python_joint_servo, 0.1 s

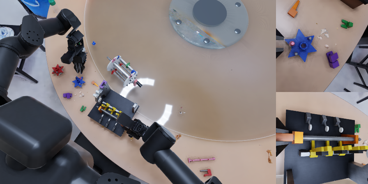R joints -50 -74 84 -144 -31 46 24, 222 -128 114, -1 49 -87, 100 1 0, 14. L joints 99 147 44 -35 4 -79 -47, 353 310 65, -47 -16 -87, -31 95 -1, 14. Camera 162 -221 1010, 26 16 -95, 52 -85 0
right.servo_j([-0.869, -1.285, 1.473, -2.510, -0.539, 0.796, 0.423])
right.gripper.move(0.014)
left.servo_j([1.725, 2.568, 0.775, -0.605, 0.073, -1.375, -0.819])
left.gripper.move(0.014)

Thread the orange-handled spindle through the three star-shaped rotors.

right.servo_j([-0.870, -1.302, 1.477, -2.505, -0.531, 0.788, 0.436])
right.gripper.move(0.000)
